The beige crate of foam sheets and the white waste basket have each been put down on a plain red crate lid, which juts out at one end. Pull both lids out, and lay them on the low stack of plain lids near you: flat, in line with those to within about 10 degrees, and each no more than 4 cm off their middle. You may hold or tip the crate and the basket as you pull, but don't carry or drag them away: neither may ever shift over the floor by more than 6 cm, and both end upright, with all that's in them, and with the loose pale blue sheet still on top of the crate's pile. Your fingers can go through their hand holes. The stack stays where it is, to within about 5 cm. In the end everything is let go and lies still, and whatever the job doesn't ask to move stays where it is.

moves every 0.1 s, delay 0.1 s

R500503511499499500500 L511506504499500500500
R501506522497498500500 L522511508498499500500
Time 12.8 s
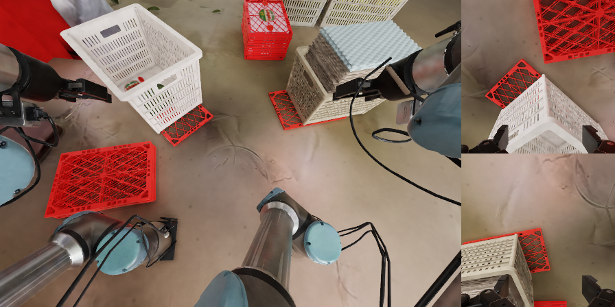C567 R584587334498588548400499498088 L410589330500588547400500500087

R502510537496497499494 L541522516496498499500
R503512548495497499494 L557530522495498499500
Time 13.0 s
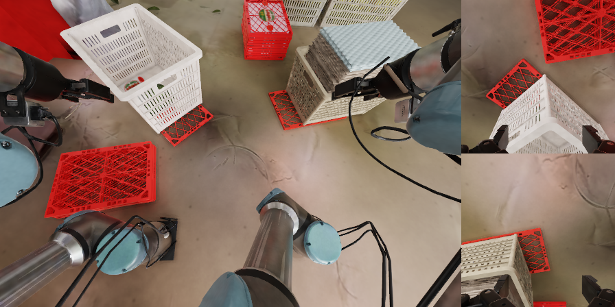C567 R584588337497588547400499497088 L413590331500589546400500499087

R503515556494496499490 L569536526494497499493
R502516561493496499490 L577540529494497499493
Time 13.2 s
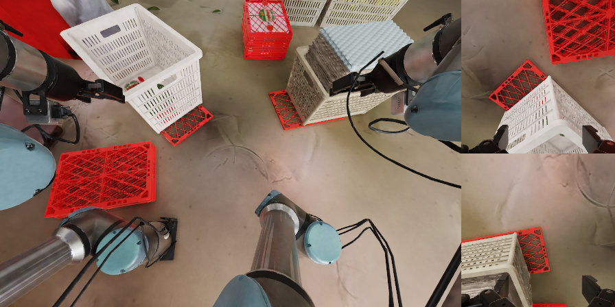C567 R585590343497589545400499495086 L420594334500590544400501498087

R502517564493496498488 L582542530494497499490
R502517565493496498492 L584543530493497499490
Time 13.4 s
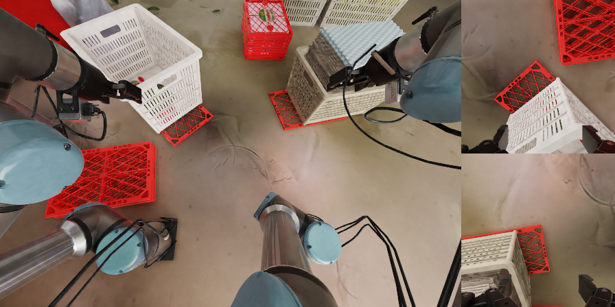C567 R585592350497591542400499494080 L430599338500591542400501497083

R502518565493495498489 L585544531493497499491
R502518565493495498492 L585544531493497499494
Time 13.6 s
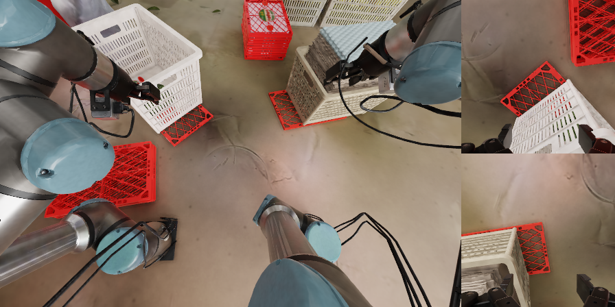C567 R585594358497592539400500492076 L440604341500592539400502495078

R502518565493495499489 L585543531493496499492
R502518565493495499492 L585543531493496499494
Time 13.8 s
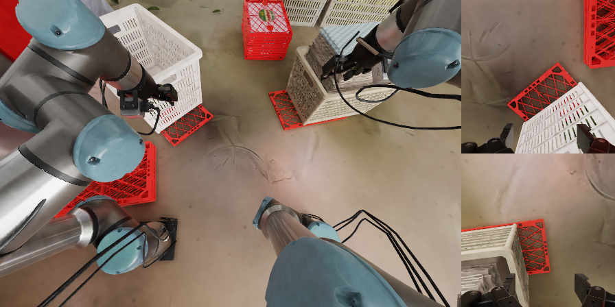C567 R586596366496593536401500490072 L450610345499593536400502494075

R503517565493496499489 L585543531493496499493
R503517565493496499492 L586543531493497498494
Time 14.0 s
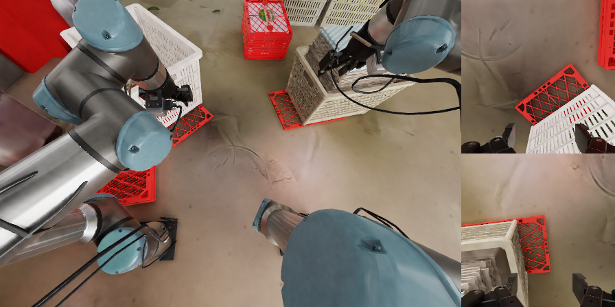C567 R586598374496594533401500488068 L460615349499594533400502492072

R503517565492496499489 L586543531493497498493
R502518565492495499492 L586544531493497498494
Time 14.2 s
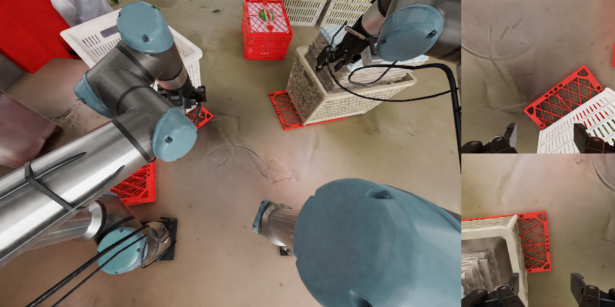C567 R586600381496595530401500486064 L470620353499595530400502491069

R502518565492495498490 L586544531493497498493
R502519565492495498492 L586544532493496499494
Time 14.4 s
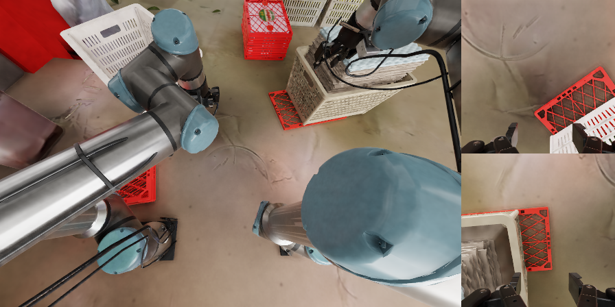C567 R587602389496596527401500484060 L480625356500596527401503489066

R502519565493495498490 L586544532493496499493
R503519564493495499492 L586544532493496499494
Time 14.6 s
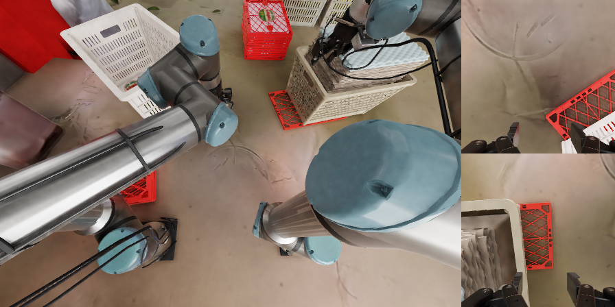C567 R587605397496597524402500482056 L491631360500597524401503488063

R503518564493495499489 L586544531493497499493
R503518564493495499492 L585544531493497498494
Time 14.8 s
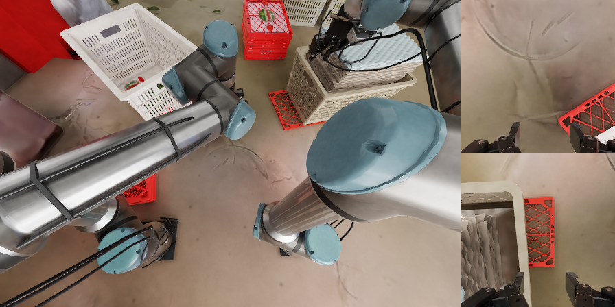C567 R587607405496598521402500480052 L501636364500598521401503486060

R502517560493496499491 L585544531493497498493
R502516555493496499493 L585544531493497498494
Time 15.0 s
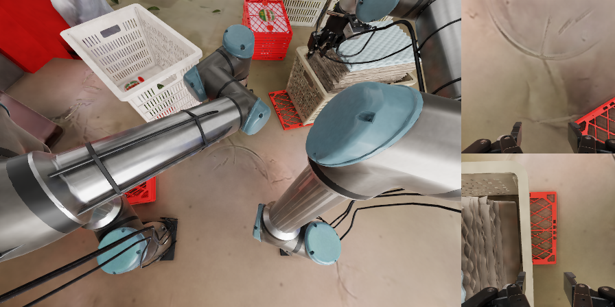C567 R588609412496598518402500478048 L511641368500598518401503485057

R501512540495497499495 L586544531493497498493
R501508526497498499500 L585544531493497499494
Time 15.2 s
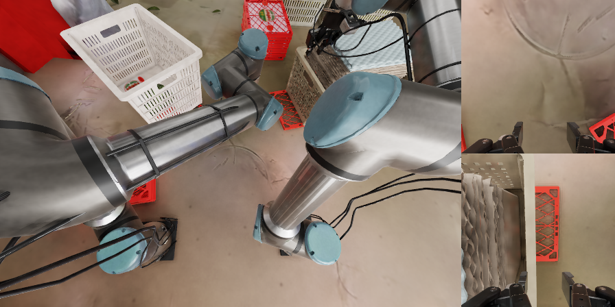C567 R588611419496599515403500477045 L521646372501599516401503483054

R500505515 L585544531493496499493
R500502507 L585545531493496499494
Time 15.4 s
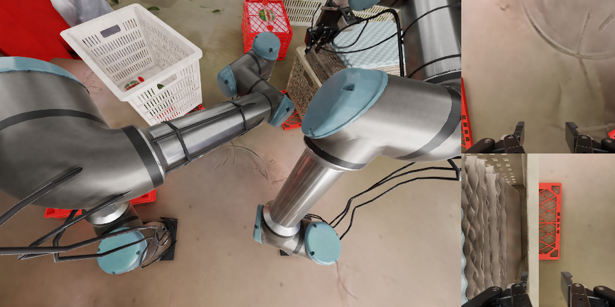C567 R588612421496599514403500476042 L531651376501599513402503482051

R500501504 L585545531493496499494
R500501502 L585545531493497499494
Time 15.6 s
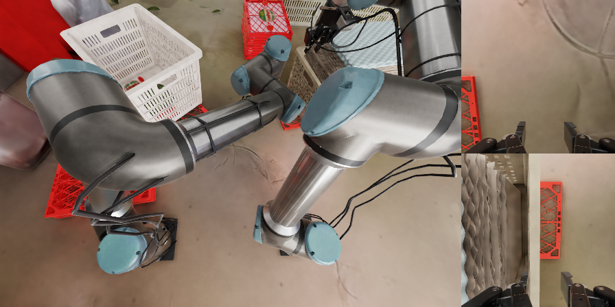C567 R588612422497599514403500476042 L542657380501600510402503480048

L585545531493497499493
L584544530493497499494
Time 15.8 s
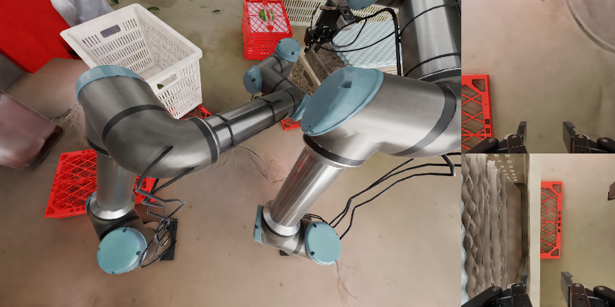C567 R588612422497599513403500476042 L552662384502600507402503479045

L575540526494497499494
L565535523495497499495
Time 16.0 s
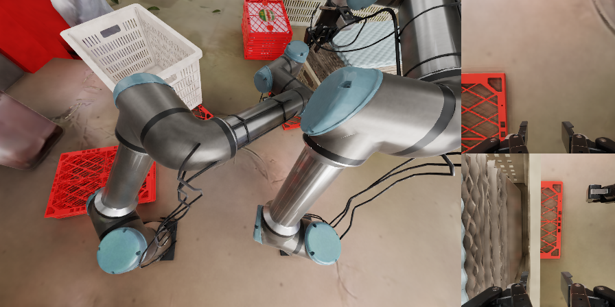C567 R588612422497599513403500476042 L562667387502600504403503477042

L545525515496498499500
L529516509
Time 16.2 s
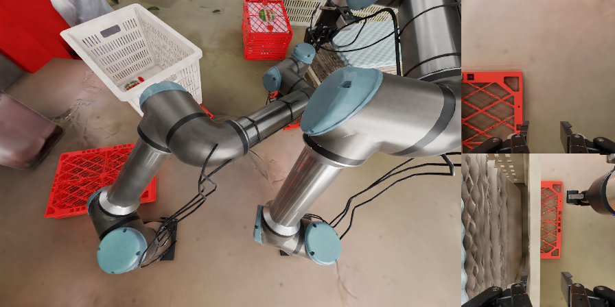C567 R588612422497599513403500476042 L569671390502600502403503476040

L516509505
L508505502
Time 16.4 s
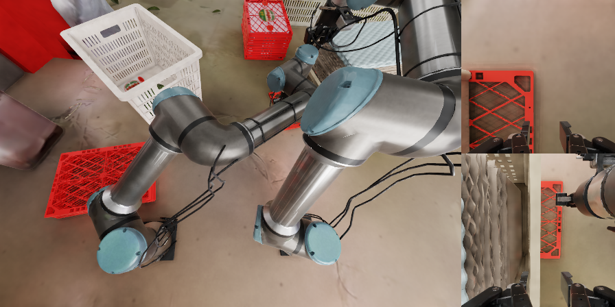C567 R588612422497599513403500476042 L572673391503600501403503476039

L504503501
L502502500
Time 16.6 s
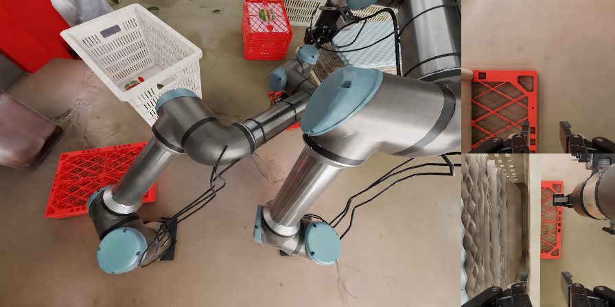C567 R588612422497599513403500476042 L573673391503600501403503475039

hold
hold
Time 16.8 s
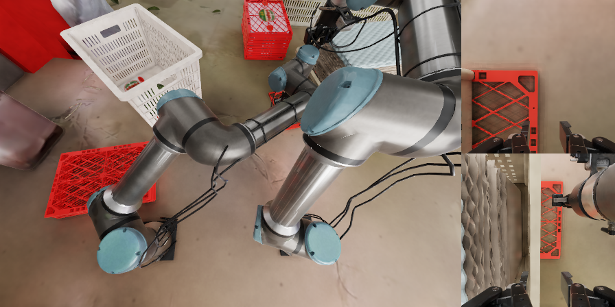C567 R588612422497599513403500476042 L573673391503600501403503475039

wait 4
R502507502 L505508501
R504513504 L510517503
R507527507 L515531505
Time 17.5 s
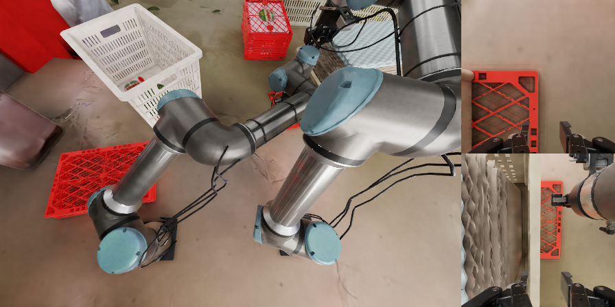C567 R588612422497599514403500476042 L574674391503600501403503475039

R510539510 L519543507
R509544510 L516544506
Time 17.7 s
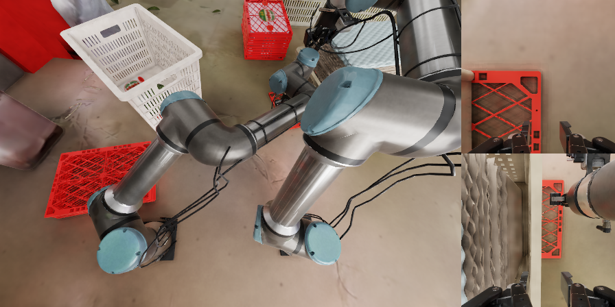C567 R589615423497599514403500476042 L576678392503600501403503476039

R507545509 L512543504
R504542507 L507535503
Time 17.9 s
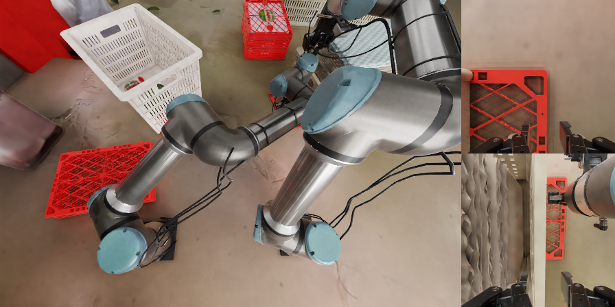C567 R590622425497599514403500476042 L578685393503600501403503476039

R502539506 L504528502
R501536505 L502520501
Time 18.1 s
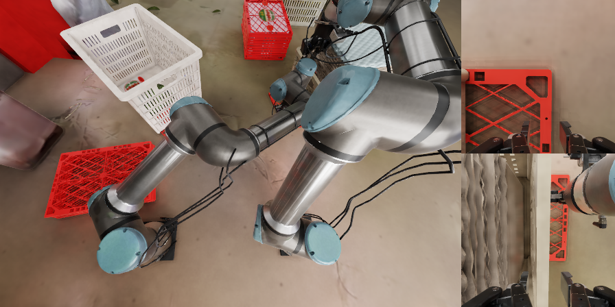C567 R590625425497599514403500476042 L578688393503600501403503476039

R500534504 L501515500
R500525503 L500510500
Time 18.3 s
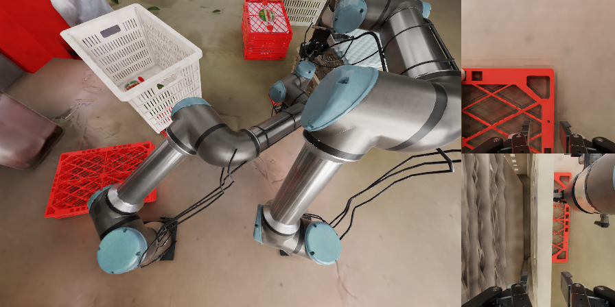C567 R591629426497599514403500476042 L579690393503600501403503476039

R500518502 L500506500
R499511501499500500460 L500503500500500500460
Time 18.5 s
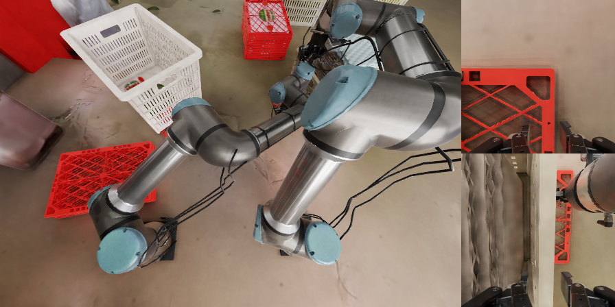C567 R591632426497599514403500476042 L579691393503600501403503476039

R499507501499500500460 L500502500500500500460
R499504501499500500460 L500501500500500500460
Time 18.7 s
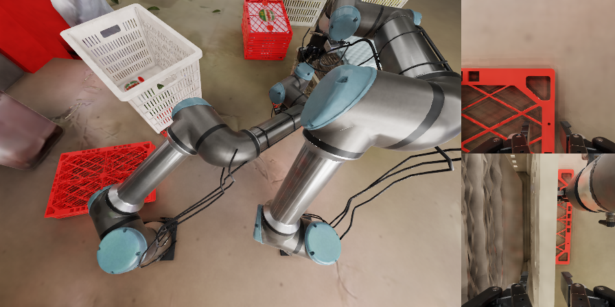C567 R591633426497599514403500476042 L579691393503600501403503476039

R499503500
R500502500500500500466 L500501500500500500472
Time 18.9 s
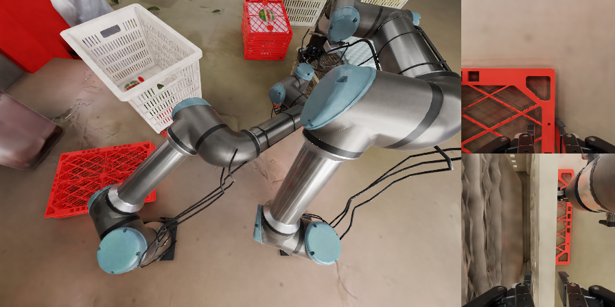C567 R591633426497599513403500476021 L579691393503600501403503476023

R499501500500500501480 L500501500500500500476
R499501500500500501480 L500501500500500500476
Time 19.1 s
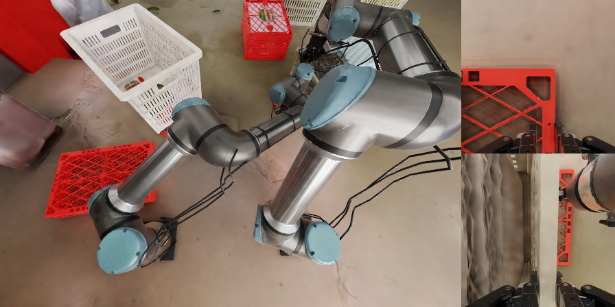C567 R591633426497599513403500476021 L579691393503600501403503476023

R505494501499500503480 L500501500500500500476
R510487503499500506490
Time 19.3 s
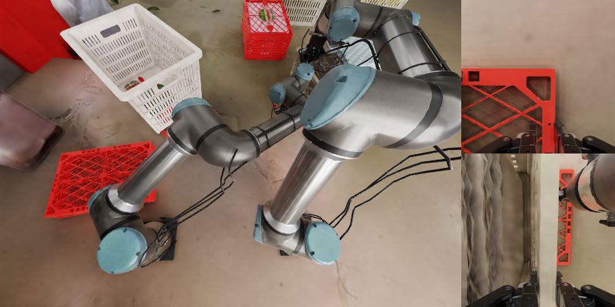C567 R591633427497599513403500476021 L579691393503600501403503476023

R517478504498499508490
R524469506498500510490
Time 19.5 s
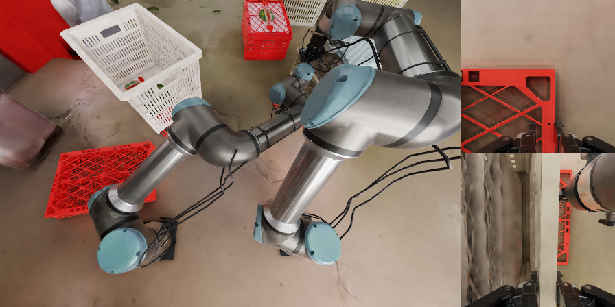C567 R591632427494599512403497476022 L579691393503600501403503476023

R526467506498500510490 L495495499500500501490
R527466506498500510490 L490490498499500503490
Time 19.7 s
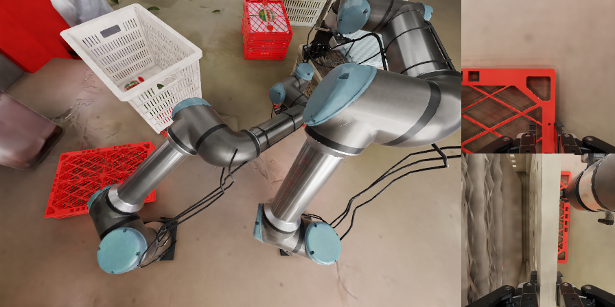C567 R594628428489599511403492476022 L579691393503600501403503476023

R521474505498500508490 L470489493
R515481503499500505490 L450489488
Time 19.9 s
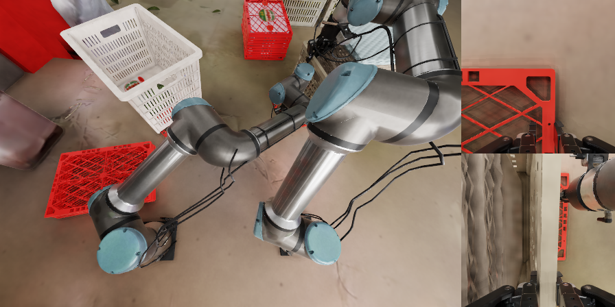C567 R597625428485598510404488476021 L577691392502600500403502476023

R510489501 L432490484500500501490
R507494500 L419491482
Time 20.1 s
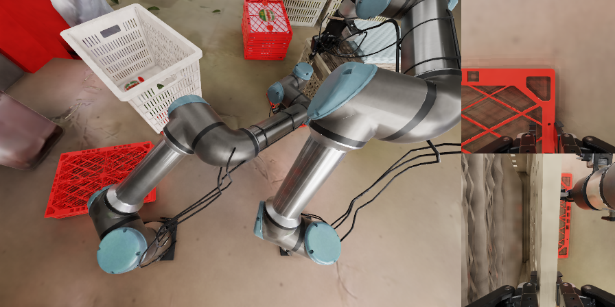C567 R598623429483598510404486476021 L571690391500600500403500476023

R505497500 L412492479
R504498500 L407493478
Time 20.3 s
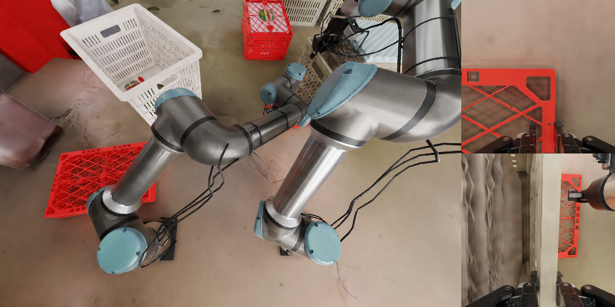C567 R598622429482598510404485476021 L561689388500600500403500476023

R504498500 L405493477501500498490
R503499500 L405494477
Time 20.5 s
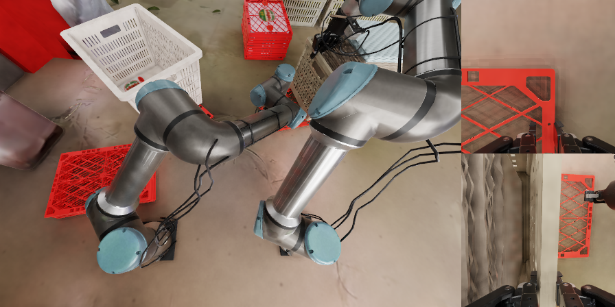C567 R599622429482598510404485476021 L550689386500600500403500476023

R502499500 L405494476
L405494476
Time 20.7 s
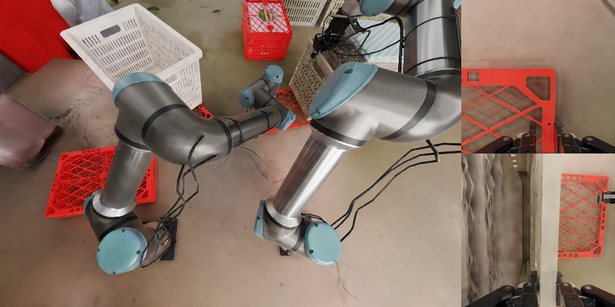C567 R599622429482598510404485476021 L539688383501600500403501476023

L405494476
L405494476
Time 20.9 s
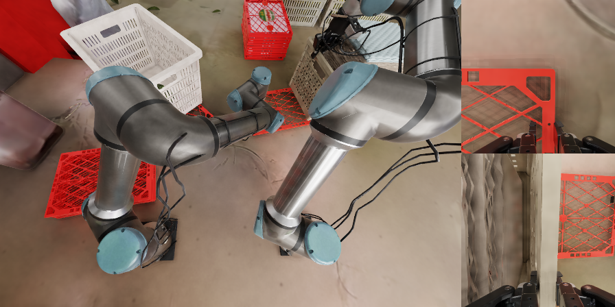C567 R599622429482598510404485476021 L527688380502600500403502476023

L416495479
L427495482
